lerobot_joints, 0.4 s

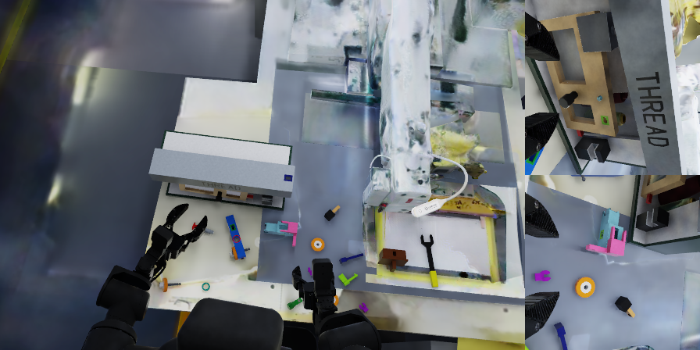R joints 35 -12 5 -150 -22 70 -17, 292 -175 136, 61 10 -78, 14 -99 -1, 62. L joints 22 24 -6 -109 10 10 -14, 433 187 126, 83 -41 -37, -46 -89 -6, 61. Camera 62 -41 1441, 37 2 -93, 9 -100 1
{"right_j1.pos": 34.6, "right_j2.pos": -12.3, "right_j3.pos": 4.6, "right_j4.pos": -150.3, "right_j5.pos": -22.1, "right_j6.pos": 69.9, "right_j7.pos": -16.9, "right_grip.pos": 59, "left_j1.pos": 22.0, "left_j2.pos": 24.1, "left_j3.pos": -5.6, "left_j4.pos": -109.5, "left_j5.pos": 9.7, "left_j6.pos": 9.6, "left_j7.pos": -13.6, "left_grip.pos": 58}

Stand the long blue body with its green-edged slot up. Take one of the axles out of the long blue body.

{"right_j1.pos": -9.1, "right_j2.pos": -15.2, "right_j3.pos": 23.4, "right_j4.pos": -114.5, "right_j5.pos": -90.9, "right_j6.pos": 78.1, "right_j7.pos": -78.8, "right_grip.pos": 40, "left_j1.pos": 21.2, "left_j2.pos": 33.0, "left_j3.pos": -10.7, "left_j4.pos": -109.1, "left_j5.pos": 8.1, "left_j6.pos": 12.2, "left_j7.pos": -25.0, "left_grip.pos": 32}
